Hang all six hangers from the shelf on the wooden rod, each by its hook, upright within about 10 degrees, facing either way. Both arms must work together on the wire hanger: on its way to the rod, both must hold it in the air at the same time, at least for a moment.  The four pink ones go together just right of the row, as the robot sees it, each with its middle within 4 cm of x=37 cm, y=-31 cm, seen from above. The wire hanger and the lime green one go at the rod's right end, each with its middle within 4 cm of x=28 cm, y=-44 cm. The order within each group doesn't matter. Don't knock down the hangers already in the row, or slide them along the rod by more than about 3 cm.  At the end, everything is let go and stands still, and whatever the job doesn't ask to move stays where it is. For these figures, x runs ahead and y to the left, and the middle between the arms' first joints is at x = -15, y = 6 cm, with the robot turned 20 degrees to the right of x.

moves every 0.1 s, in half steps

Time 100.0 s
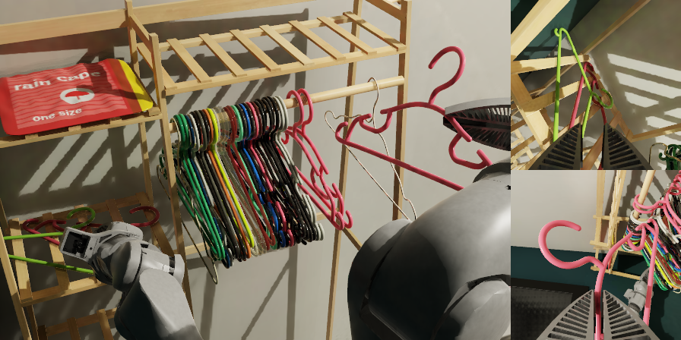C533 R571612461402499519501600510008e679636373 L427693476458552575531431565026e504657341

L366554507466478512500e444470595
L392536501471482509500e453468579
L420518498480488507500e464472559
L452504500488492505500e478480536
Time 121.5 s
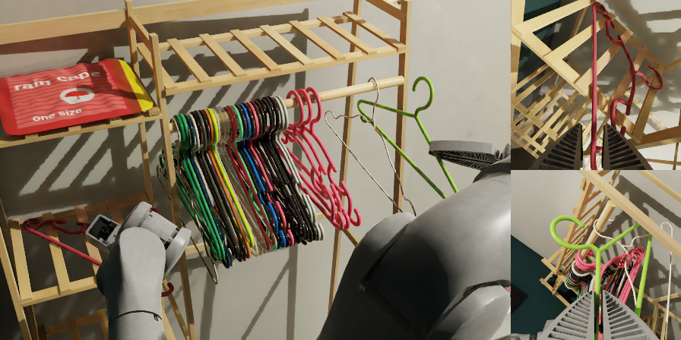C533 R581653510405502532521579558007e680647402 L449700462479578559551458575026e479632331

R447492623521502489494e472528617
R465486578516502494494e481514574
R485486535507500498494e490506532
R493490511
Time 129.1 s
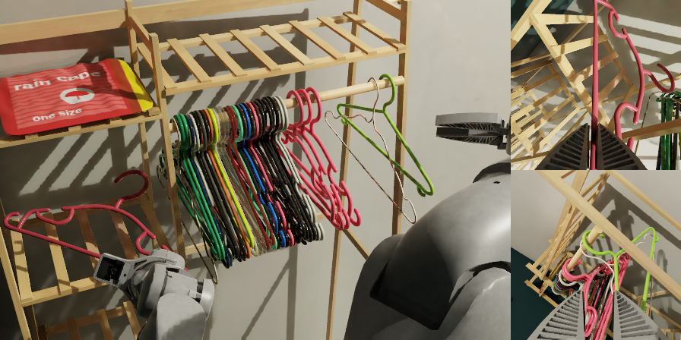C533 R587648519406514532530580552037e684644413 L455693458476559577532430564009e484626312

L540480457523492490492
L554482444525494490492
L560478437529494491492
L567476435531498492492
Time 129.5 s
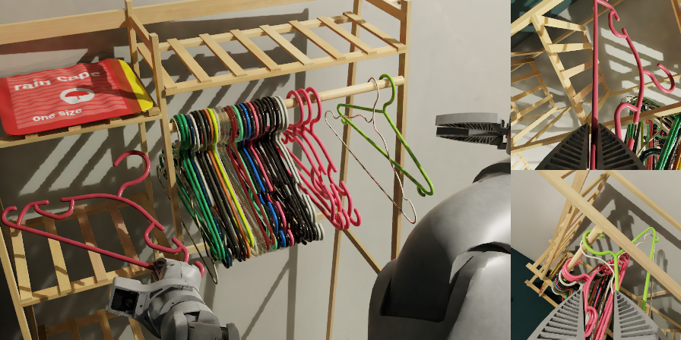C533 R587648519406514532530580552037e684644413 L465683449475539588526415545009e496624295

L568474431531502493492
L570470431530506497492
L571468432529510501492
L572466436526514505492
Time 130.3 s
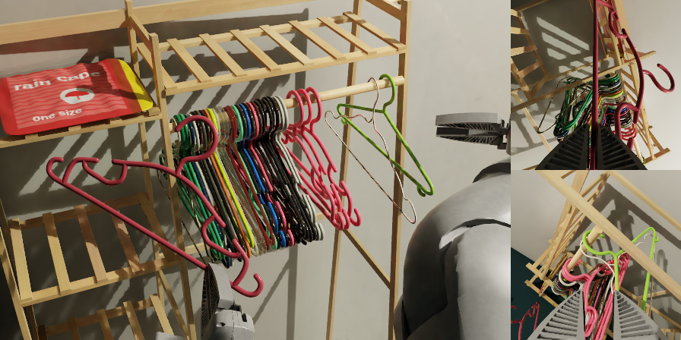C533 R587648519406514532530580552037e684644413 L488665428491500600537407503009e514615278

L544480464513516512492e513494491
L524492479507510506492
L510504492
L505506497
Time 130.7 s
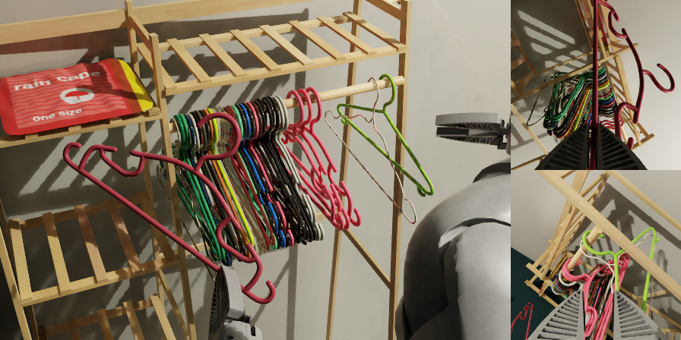C533 R587648519406514532530580552037e684644413 L493662423498493600541409494009e515614277

L504504499
L504504499
L504504499
L504504499
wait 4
R499498489498498501500e499500496
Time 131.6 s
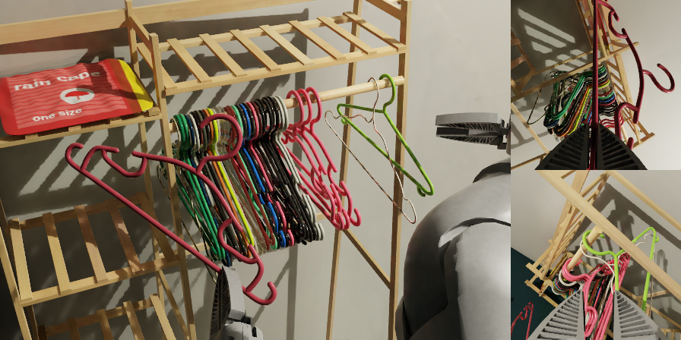C533 R587648519406514532530580552037e684644413 L493663423499493600541409494009e515614277

R490494458497496505500e494506474
R482490417496492507500e488512443
R477484382493490511500e480516416
R476480363493492511500e471514397
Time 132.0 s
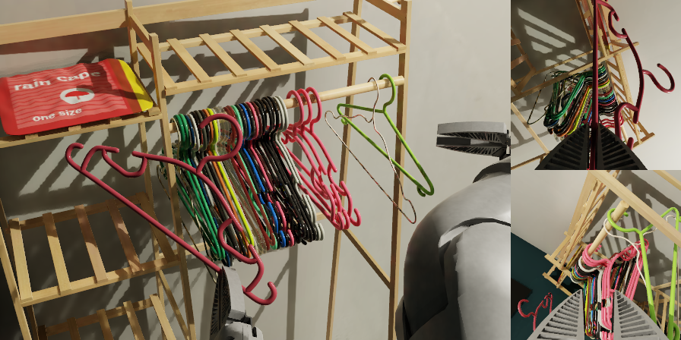C533 R583643500404508526521583551037e681646401 L493663423499493600541409494009e515614277

R474472353493492511500e462508383
R472468352494492509500e454500383
R472466362495494505500e449492387
R473466379495496503500e446486397
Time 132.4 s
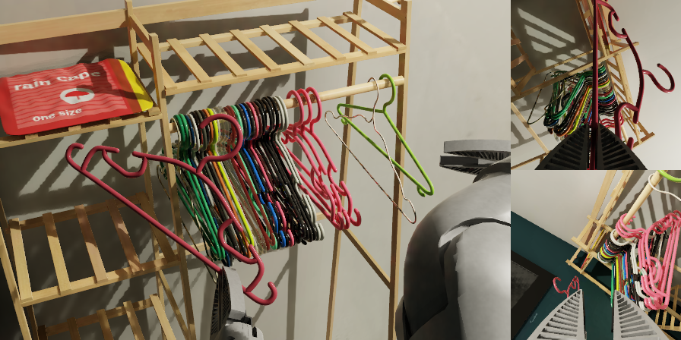C533 R577635470402504520513586549037e672646380 L493663423499493600541409494009e515614277

R476470401e450482413
R480478427e457482433
R488492458499500498500e473488462
R496500484e490496489
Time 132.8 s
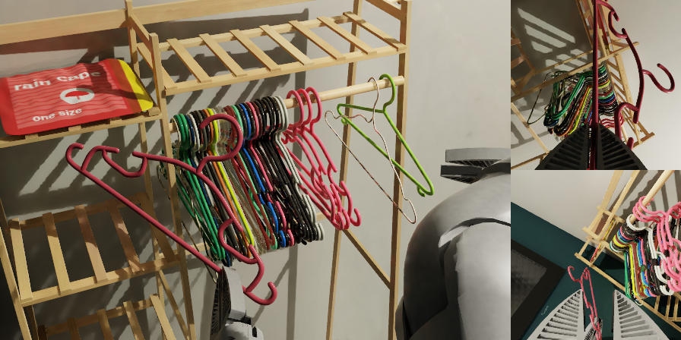C533 R573631457402503519512587548037e665643367 L493663423499493600541409494009e515614277

hold
hold
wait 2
L511502507501502498492e501504502
L546510522501508490492e498518508
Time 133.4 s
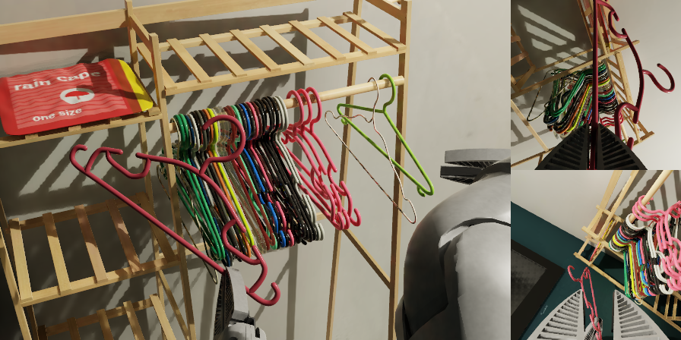C533 R573631457402504519513587548037e665643367 L496664424500493600539408494009e515616277

L590516542503516482492e495536517
L633512559504524476492e491550529
L665502566505532472492e486558538
L691488562506538470492e484562545
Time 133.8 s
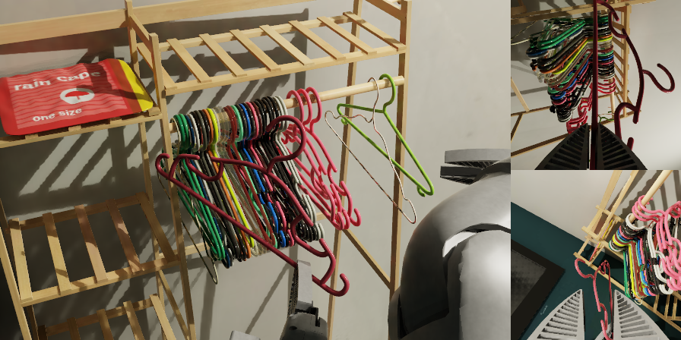C533 R573631457402504519513587548037e665643367 L527668434518490598518402487009e514625283

L704478551508542471492e483562551
L702468534507544475492e480558553
L684462517505542481492e481548551
L659462502506538485492e482540545
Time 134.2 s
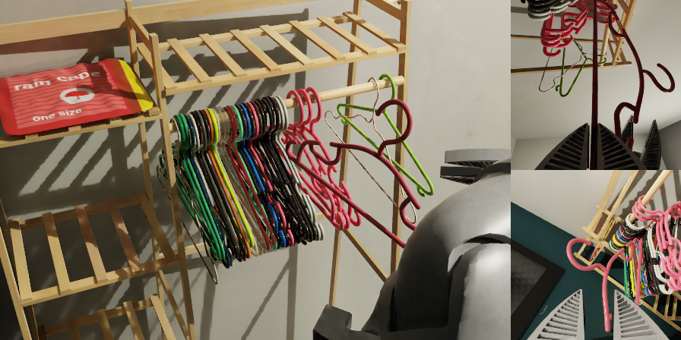C533 R573631457402504519513587548037e665643367 L569662438544482588494402483009e511636292

L619468494505530489492e486530538
L567480497503518495492e490516524
L523490500502506499492e493506511
L501496502
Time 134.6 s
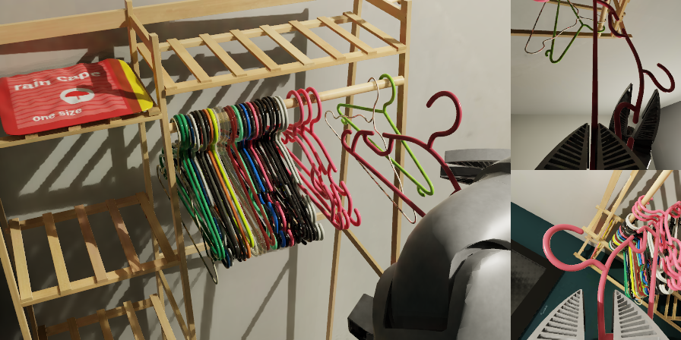C533 R573631457402504519513587548037e665643367 L581659437552478582487402482009e509639297

L497498503
L495498503
L495498503
L495498503
L497498503
hold
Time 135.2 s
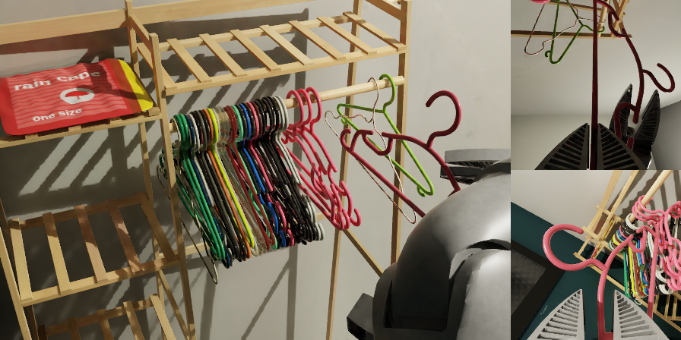C533 R573631457402504519513587548037e665643367 L581659437552478582488402482009e509639297

hold
hold
hold
R500500500500500500463
R500500500500500500463
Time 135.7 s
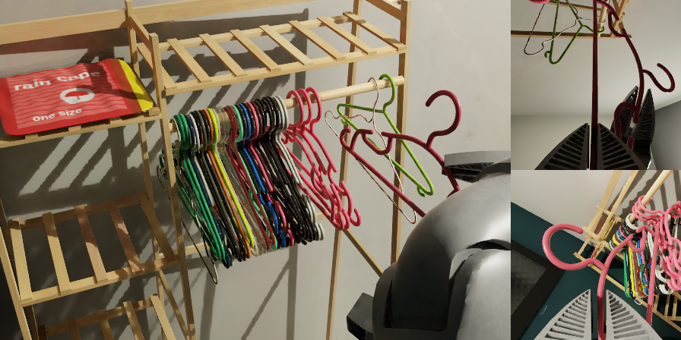C533 R573631457402504519513587548012e665643367 L581659437552478582488403481009e509639297

R500500500500500500485
R500498500499500502493
R500500500499500502493
R500500500500500500493
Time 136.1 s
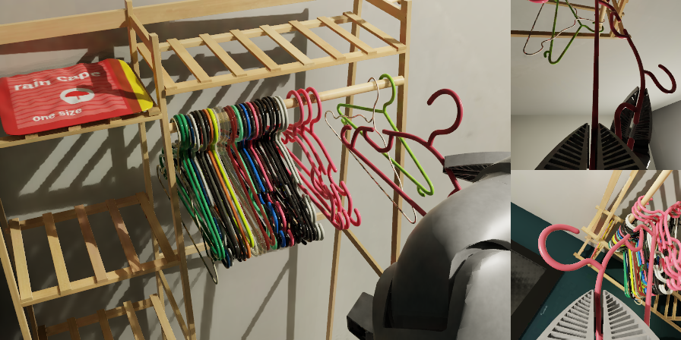C533 R573631457402504519513587548008e665643367 L581659437552478582488403481009e509639297

hold
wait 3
L500502500498500499520
L500500500498500499520
L501498498500500500516
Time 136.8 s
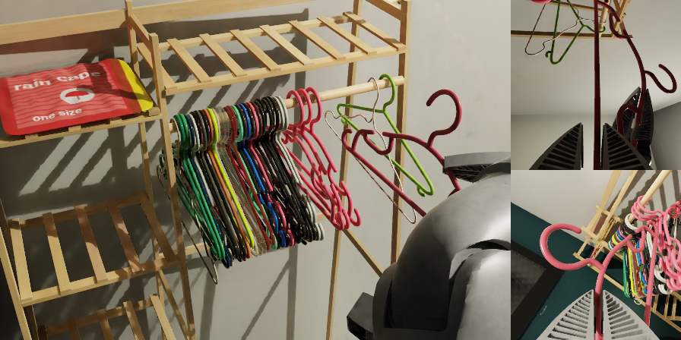C533 R573631457402504519513587548008e665643367 L581659437552478582488402482025e509639297

L499498498
hold
hold
hold
L481484485
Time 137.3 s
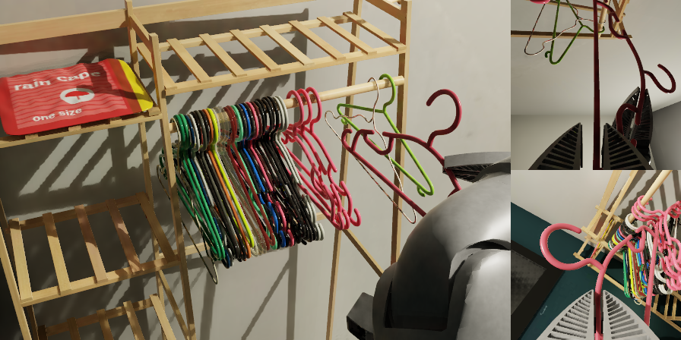C533 R573631457402504519513587548008e665643367 L580658437552478582488402482027e508638296

L462468470
L456460462
L452458463
R501504502 L448452462
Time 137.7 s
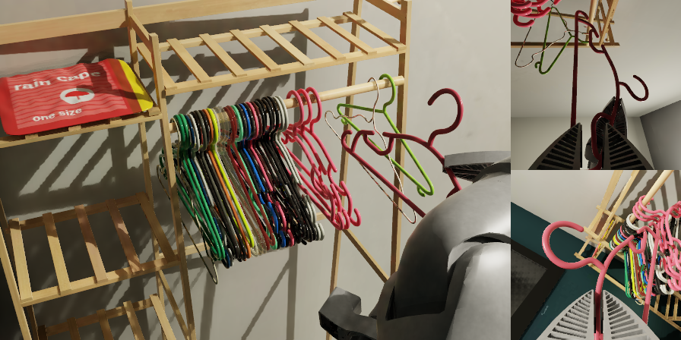C533 R573631457402504519512587548008e665643367 L568650431552478583488403481028e500625292

L447452457
L457460460
L468470463
L488486476
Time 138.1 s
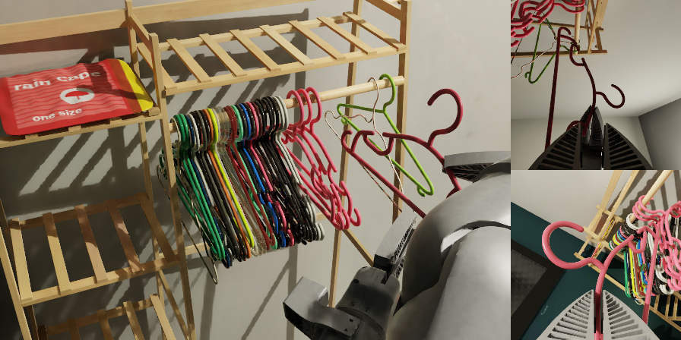C533 R573631457402504519512587548008e665643367 L558641425552478583489402481028e493609290

L505502487497502497500
L505500495
L502498499
hold
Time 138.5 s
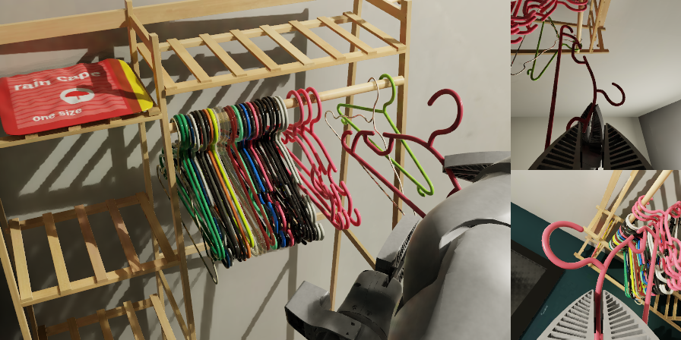C533 R573631457402504519513587548008e665644368 L558641424552478583488402482028e493607290

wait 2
R496506514502500501493e497510512
R483522551506504502493e487534540
R460536599514506502493e472562577
R437544639519508499493e458580613
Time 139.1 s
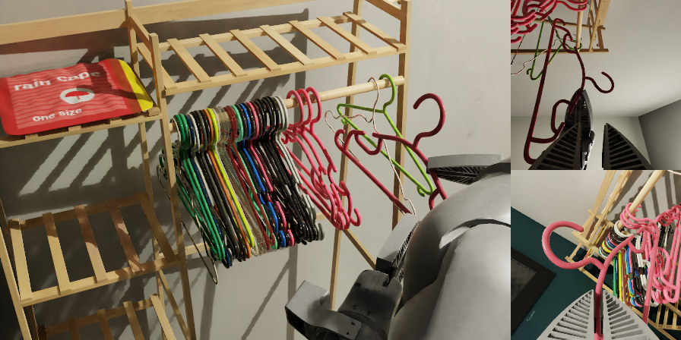C533 R568639471403505522516584552008e661650378 L558641424552478582488402482028e493607290

R412546663524508496493e447580641
R391540672527506491493e439570656
R386528669528506487493e436552657
R394512654527506484493e442532644
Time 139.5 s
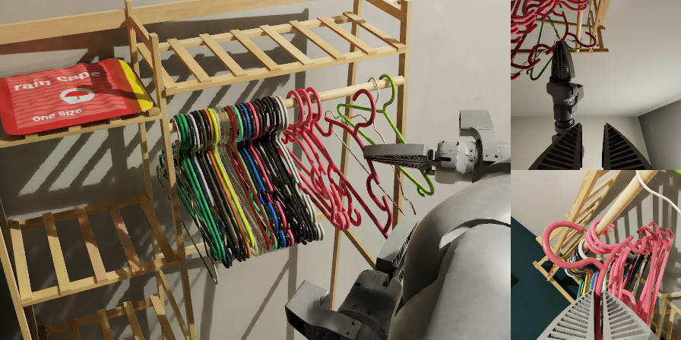C533 R547652503405511528527573563008e651663404 L558641424552478582488402482028e493607290

R416498625524506486493e453514616
R448488580517504492493e468506574
R479484534509500498493e485502533
R492488508
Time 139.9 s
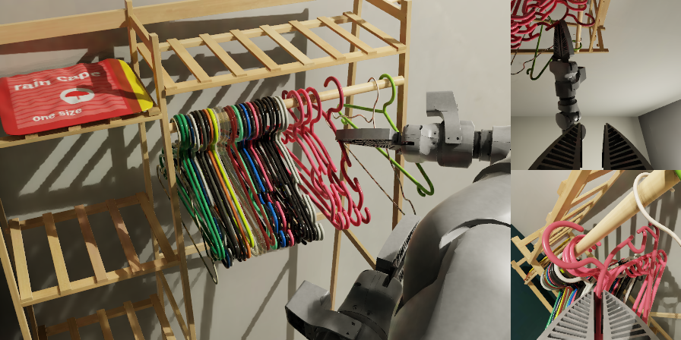C533 R539652517406514532533565569008e645664418 L558641424552478582488402482028e493607290

R494492500
R496494499
R494494498
R494494498
R496494499
